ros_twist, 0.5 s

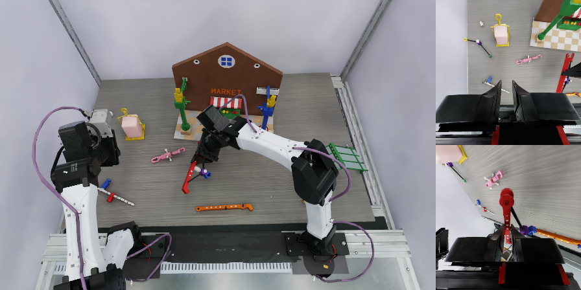R 266 98 125, 15 53 -83, -24 -80 -55, 12. L 243 340 237, 76 0 -66, 0 -100 1, 23. Camera -162 7 966, 50 1 -87, -1 -100 -2

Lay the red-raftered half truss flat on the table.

right_twist: {linear: {x: -0.012, y: 0.022, z: -0.045}, angular: {x: -0.41, y: 0.28, z: -0.44}}
right_gripper: {position: 0.000}
left_twist: {linear: {x: 0.000, y: 0.000, z: 0.000}, angular: {x: 0.00, y: 0.00, z: 0.00}}
left_gripper: {position: 0.023}
